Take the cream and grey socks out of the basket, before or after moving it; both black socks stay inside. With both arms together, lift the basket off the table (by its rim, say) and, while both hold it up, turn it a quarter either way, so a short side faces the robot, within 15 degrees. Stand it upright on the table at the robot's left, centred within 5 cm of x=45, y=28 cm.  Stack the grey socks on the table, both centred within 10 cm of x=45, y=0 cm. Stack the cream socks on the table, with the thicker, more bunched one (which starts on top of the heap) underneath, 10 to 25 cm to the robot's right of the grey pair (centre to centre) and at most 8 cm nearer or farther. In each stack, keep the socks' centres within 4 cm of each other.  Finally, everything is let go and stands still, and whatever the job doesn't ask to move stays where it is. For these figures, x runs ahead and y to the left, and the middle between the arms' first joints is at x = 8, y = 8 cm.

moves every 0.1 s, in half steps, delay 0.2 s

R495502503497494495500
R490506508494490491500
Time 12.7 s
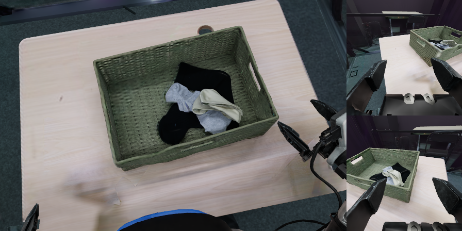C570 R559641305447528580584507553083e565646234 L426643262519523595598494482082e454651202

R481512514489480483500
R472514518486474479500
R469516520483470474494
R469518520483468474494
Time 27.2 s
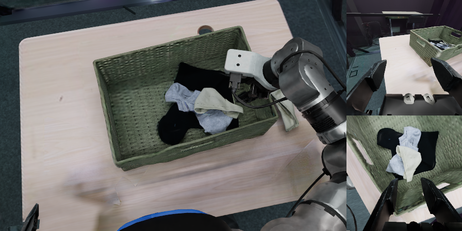C570 R533654321461592507521501598039e568613276 L426643262519523595598494482082e454651202

R486508499500490502500
R486510499500490502500
R486506499500492502500
R492502500
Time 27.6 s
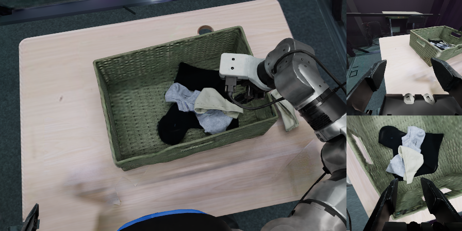C570 R531656320462592505513501599039e567613277 L426643262519523595598494482082e454651202

R495498503
R495494503
R497494503
R497494503
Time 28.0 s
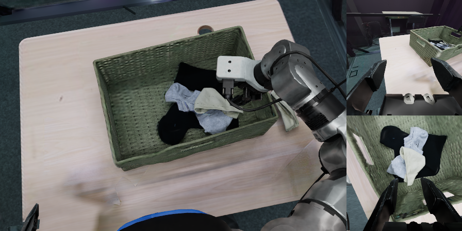C570 R530656320462592504512501599039e566613277 L426643262519523595598494482082e454651202

R497494503
R497496503
hold
hold
hold
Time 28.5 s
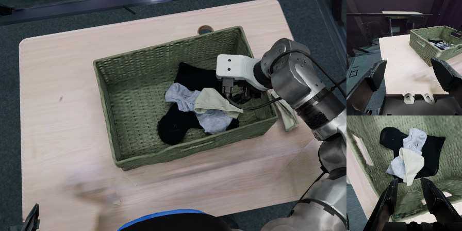C570 R530656321461592504512501599039e566613278 L426643262519523595598494482082e454651202

hold
R494514499499498496500
R490528500496494489500
R484554501492490478500
R484572501490488469500
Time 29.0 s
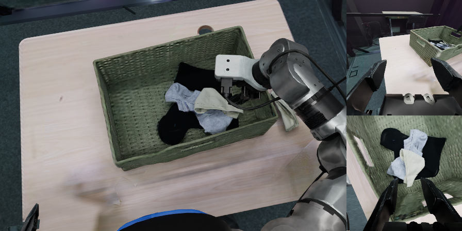C570 R528657320462592502510502599039e564614279 L426643262519523595598494482082e454651202

R492556498491490476500
R500558500492492478500
R498566502494494480500
R492576498497494485500
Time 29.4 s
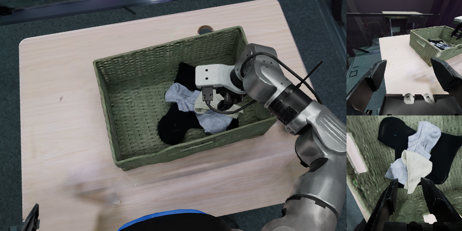C570 R525667320474596495504506600039e557618283 L426643262519523595598494482082e454651202

R503568503500498490500
R510550502
R508538502
R508522502501500496461
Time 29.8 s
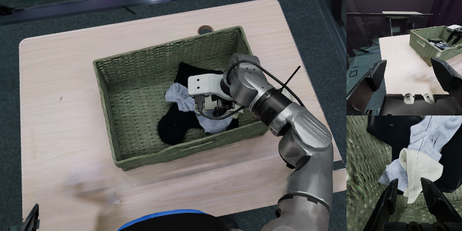C570 R523678320479597492502508600039e552622284 L426643262519523595598494482082e454651202

R504514499501500496461
R504510493498500498475
R504510493498498498481
R504508493498498498481
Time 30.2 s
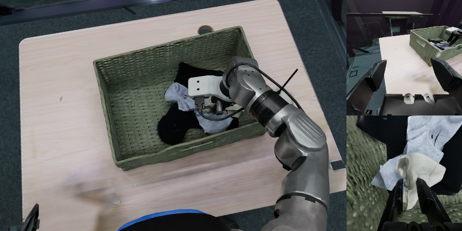C570 R524680321479598494503507600021e552623284 L426643262519523595598494482082e454651202

R504508493498498498481
R505488495504502499490
R505468497512504503490
R500430500521508509490
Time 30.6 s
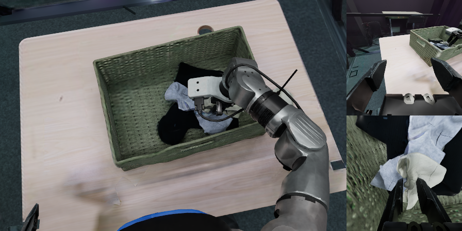C570 R525679320480598495503505600021e555622283 L426643262519523595598494482082e454651202

R495400505530510513490
R492376509534512515490
R491366506534510515490
R496362507534512515490
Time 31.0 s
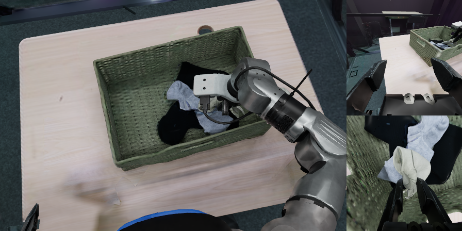C570 R526666320477597509508493599021e561617280 L426643262519523595598494482082e454651202

R502358511534510513490
R532374515532510513490
R559390519528510512490
R575428522520506510490
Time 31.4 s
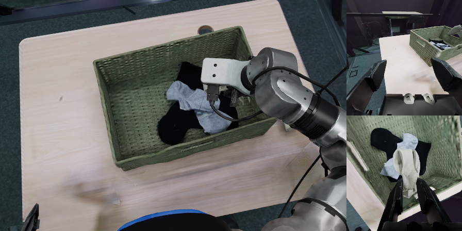C570 R530642322472591530517474595021e569609275 L426643262519523595598494482082e454651202

R573452524514502509490
R575470524513500507490
R549474519511500506490
R549476521511500504490
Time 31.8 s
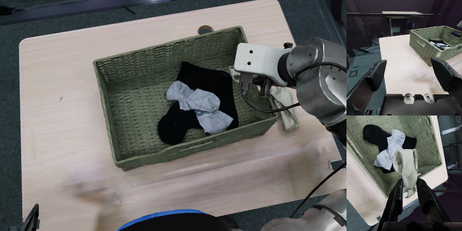C570 R542637324470589535519469593021e574605270 L426643262519523595598494482082e454651202

R561478523511502504490
R585480524509504504490
R555478518509502504490
R555478518509500504490
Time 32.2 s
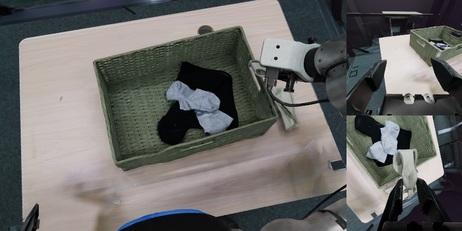C570 R552636327469587538520467592021e576604266 L426643262519523595598494482082e454651202

R566482518509502504490
R579484521509504504490
R560484517508502502490
R547500510506502501490
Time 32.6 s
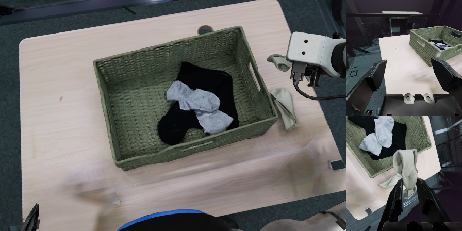C570 R563635329467585541522465591021e577604265 L426643262519523595598494482082e454651202

R538510504
R535516501
R528510504
R524506503506502499490
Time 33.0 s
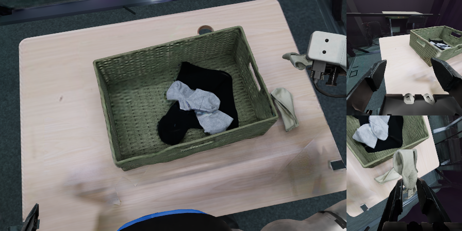C570 R569637330467585541522465591021e577606265 L426643262519523595598494482082e454651202

R522504503
R520502504
R519500506
R518502504
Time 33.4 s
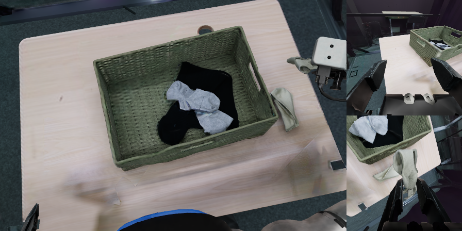C570 R573640330467584542522463590021e577607265 L426643262519523595598494482082e454651202

R516502501
R510498502
R506496501
R504494501
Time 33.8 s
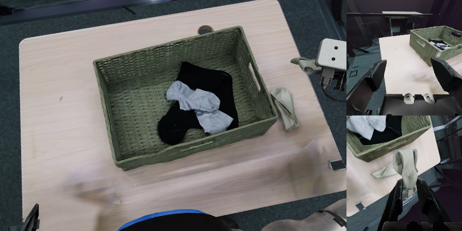C570 R575641330467584543522463590021e577608266 L426643262519523595598494482082e454651202

R503494503
R503492503
R503492503
R504494501
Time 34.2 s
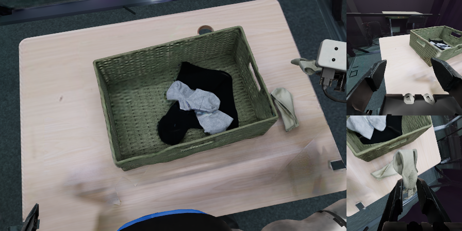C570 R575641330467584543522463590021e577608266 L426643262519523595598494482082e454651202

R504494501
R502496500
R500496502
hold
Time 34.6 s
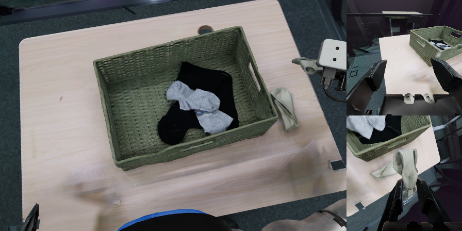C570 R575641330468584543523462590021e577608266 L426643262519523595598494482082e454651202

hold
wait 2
R495520505
R490542508
R484568509
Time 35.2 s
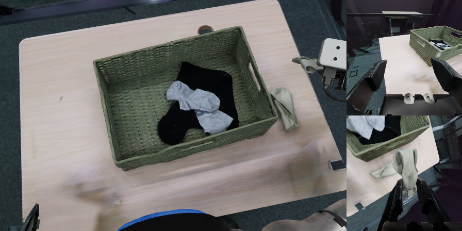C570 R575641331468584544523462589021e577609266 L426643262519523595598494482082e454651202

R482584508
R479586510
R488578497498496498490
R498572481498494498490
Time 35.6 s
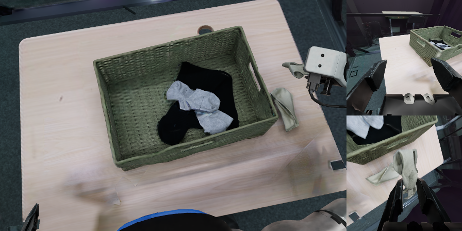C570 R571654333466583544523462589021e576614266 L426643262519523595598494482082e454651202

R501562465498490498490
R498554461500488498490
R495528474502490500490
R494518480503492503490
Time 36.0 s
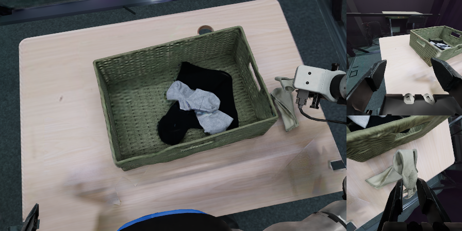C570 R572665327467585542520463591021e576617264 L426643262519523595598494482082e454651202

R498518479502494500490
R502526474500494500490
R499514484
R499512487
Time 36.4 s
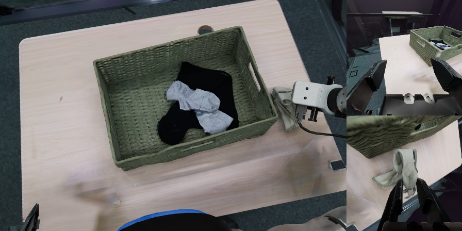C570 R572669323465584541517463591021e578619261 L426643262519523595598494482082e454651202

R499514485500496502490
R499514484
R501512486
R501516484
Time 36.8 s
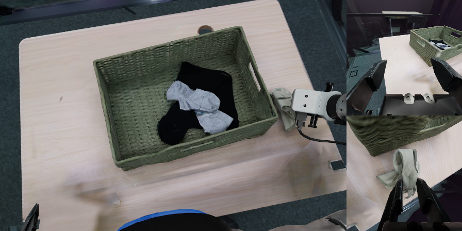C570 R572670321463583541514462591021e578619259 L426643262519523595598494482082e454651202

R501514486500498500490
R499512487
R498508489
R499506494
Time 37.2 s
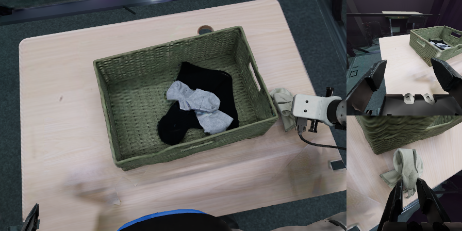C570 R573673319463584541514462591021e579619258 L426643262519523595598494482082e454651202

R501504496
R501502496
R500502498
R503504497
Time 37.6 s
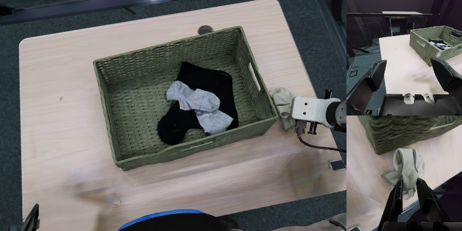C570 R572673319463584541514462591021e579619258 L426643262519523595598494482082e454651202

R502504498
hold
hold
R498502498
hold
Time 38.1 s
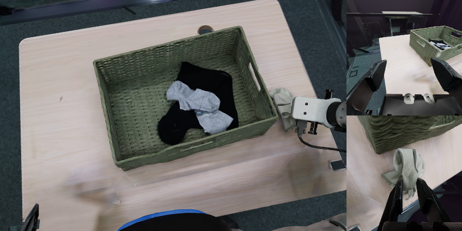C570 R573673319463583541514462591021e579619258 L426643262519523595598494482082e454651202

hold
hold
R500500500500498500518
R500500500500498500518
R500500500500500500515
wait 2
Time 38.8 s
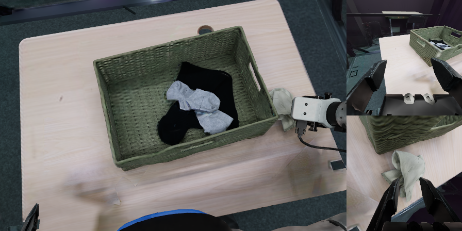C570 R573673318463584540513462592037e579620258 L426643262519523595598494482082e454651202

hold
hold
R503486497
R508472491
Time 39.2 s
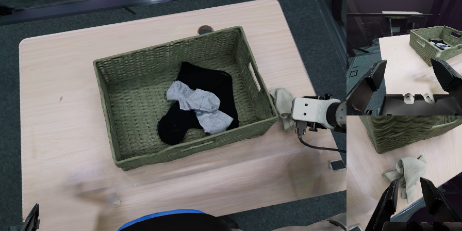C570 R573673318463584540513462592037e580618257 L426643262519523595598494482082e454651202

R513446486498502502500
R515428487496504501500
R516418493484510499505
R513418499474516497505
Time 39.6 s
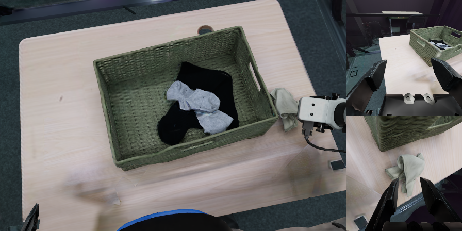C570 R576664315465586538514465593038e581613256 L426643262519523595598494482082e454651202

R514422503467520493506
R519430496463522492500
R516464491473516494500
R521492486483512494500
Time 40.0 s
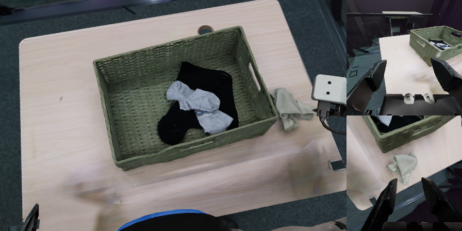C570 R576650318469591529520477595044e580606258 L426643262519523595598494482082e454651202

R513508486491506496500
R509502494497504497500
R507502495
R507500497
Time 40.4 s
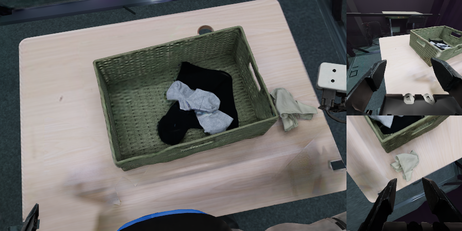C570 R578649316472593523524483595044e580605260 L426643262519523595598494482082e454651202

R504500499
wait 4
R491502506 L499500516501506506500
R481504510500498502500 L498498530504510511500
R467508520499496504500 L498498557506520522500
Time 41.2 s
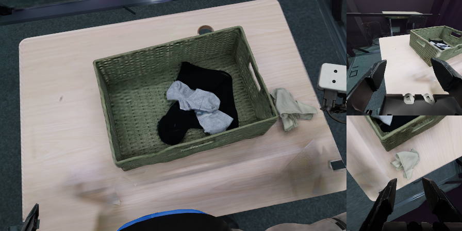C570 R579649316473594523525483595044e579606260 L426643262520523595598494481082e453651203

R456514523499494506500 L497500571506524528500e455488521
R466512515 L499502555504520521500e462484504
R466512513498496502500 L506502557506520522500
R457510517500496502500 L508498567509524524500
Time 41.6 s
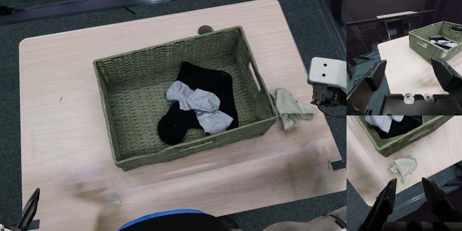C570 R573650320471593524523483596044e578607263 L425642272528524593595509469082e447651207

R464508517 L505496554506518522500
R462508516500496502500 L507502555503518523500
R455506519500496502500 L509500561504522528500e462482533
R442504522500494502500 L514496577507528536500e454476545
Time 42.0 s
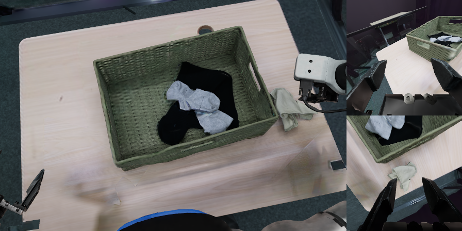C570 R568651322470593523522483596044e577609266 L427642281536524590589520459082e441649212

R442504520498494502500 L517500573507528536500
R439502518498492500500e482496527 L522500570507528536500
R440500514497492497500e480494526 L521500566504528538500
R439500507497492497500 L522500562504528540500
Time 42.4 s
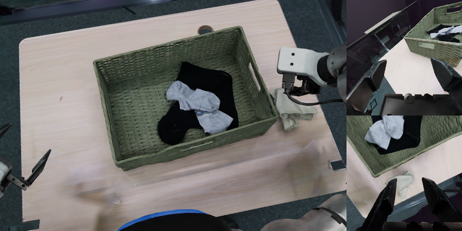C570 R558650327468592522518483597044e574610270 L429641294545529585575539447082e435646220

R436500505494492499500 L522502558504528538500
R434496500495490497500 L522500552504528538494e477466552
R435494496495490495500 L522500550504528540494e477462550
R439494491495490493500 L523498546504528540493
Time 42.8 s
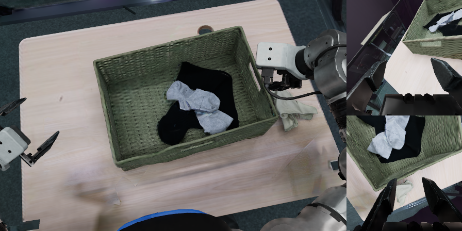C570 R548649328469593519514485598044e570609274 L433641305552537577554555437081e431642230

R437492487496488491500 L525498546504526538495
R439492481494488491500 L522498541504526538493
R438492476494488489500e477480520 L521498537504526540495
R440494473494486489500e477476520 L521498535504528540494
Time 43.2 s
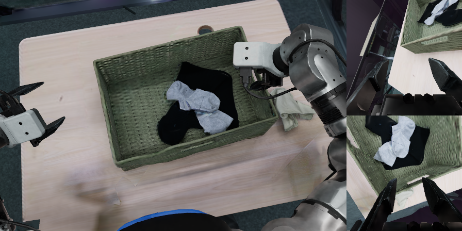C570 R538648326473595514508488599044e567608277 L438642313554548569530566431072e429636239

R442498467492486488500 L522498533504528540500
R445504462492486488500 L522500529502528539494e501458545
R441504461492484488500 L525504528502528539495e503458542
R445502462495484487500 L523504525502528539494
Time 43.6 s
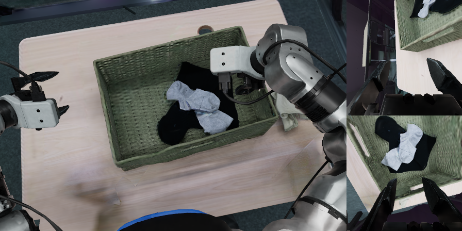C570 R528647320480598508499491600044e563605281 L442643319552562559498570429064e430630249

R448502464497484485500e467478520 L524502523502528537500
R453502463499486484500e466474517 L524502521502528537494
R456508458495486485500 L523502519500528537495
R460514459495484485500 L521502517500528537493
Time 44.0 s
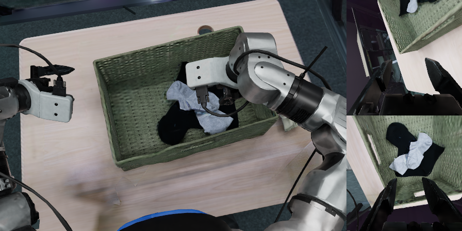C570 R521646316487599506491492599044e558603284 L446644322547571552474567431059e432624256

R463508463499484484500 L522504513498528536495
R466504466501484484500 L520504510498528536494
R468504469503486484500e459476512 L521502509498530536500
R474506470503486484500e459474510 L519502506496530536494
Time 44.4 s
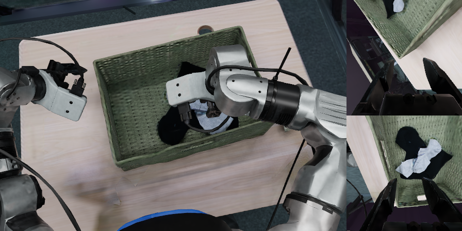C570 R515648309495600503481496598044e552600286 L450647323539582542449557436051e436619262

R475510466500486482500 L518504504496528538500
R479516465500486482500 L516506503494528538500
R480514469502486482500 L514504503496528538500
R483512472503486484500 L513504499494528538500
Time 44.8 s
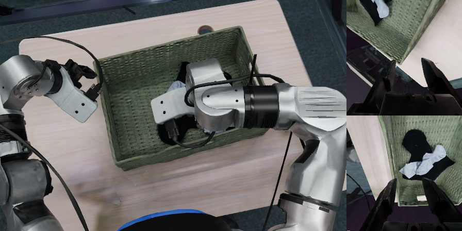C570 R511649302506600504473498596044e545597288 L453650324525592532425539446046e442613268

R485510474503484484500 L509506496492528537500
R489506483504490489500 L508496500497518524500
R491506486504490491500e471486500 L502496498495516523500
R491508486504490491500e471486500 L504494501498516520500
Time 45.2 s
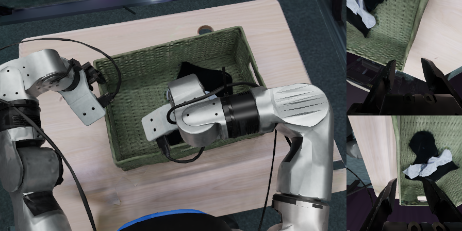C570 R509651299514599505467500594044e540596289 L455653322513596524413523455046e446610271

R492510480502490490500 L504494499497516524500
R493508486502492492500 L502492500499510516500
R494504491501494494500 L505486505501510515500
R493504492501492494500 L505488505499510514500
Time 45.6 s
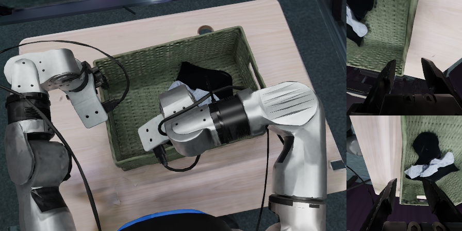C570 R509652296518598507463500593044e536595289 L455655321503598519408511462046e450608273

R492504490504492493500 L505488505499510514500
R492504490504492493500 L502488502499510514500
R492506490504492493500 L500488502499510516500
R495504493503494495500 L501486504501508513500
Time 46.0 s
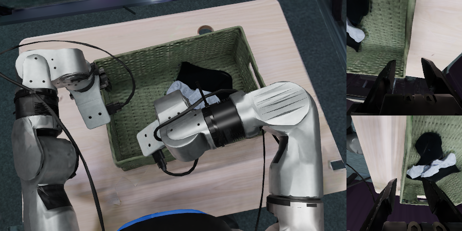C570 R508653295522597508461501592044e534596289 L455656320497599516406503467046e453607274

R495502495503494497500 L503484507502506509500
R497500497 L502482509505502505500
R494500499 L504480509505502503500
R494500499 L504480511506502501500
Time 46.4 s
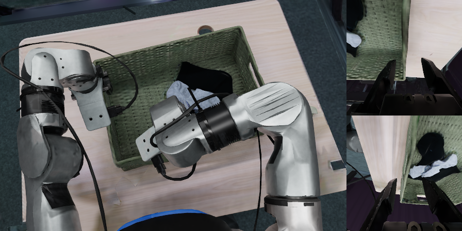C570 R508654294523597509460501592044e533596289 L455657319494599515405499470046e454606274

R494500499 L506480511506502499500
R496498499 L502484509
L497492503
hold
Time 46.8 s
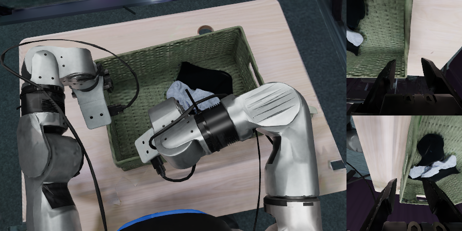C570 R508653294523597510458501591044e532596289 L456654321494598517405499470046e455605274

hold
hold
R503514495500502500500 L506510499500502500500
R506526491500504500500 L512524501500504500500
R504542493 L512542501
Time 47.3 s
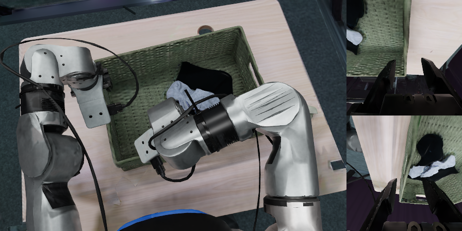C570 R508654294523597510458501591044e532597289 L456654321494598517404499470046e455606274

R498550498 L510552502
R497556503 L503554503
R499558504 L499556504
R502538502500502500460 L498538502502500500460
